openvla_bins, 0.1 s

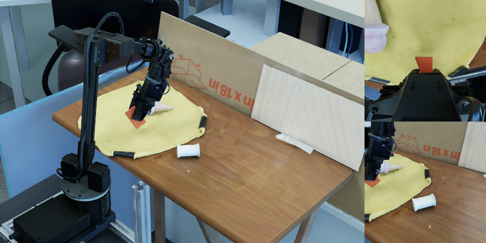R -108 -19 1430, -42 84 35, 39 52 -76, 20. Camera 861, 0 -82 -57

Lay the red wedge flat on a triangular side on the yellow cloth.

127 128 127 131 137 118 45
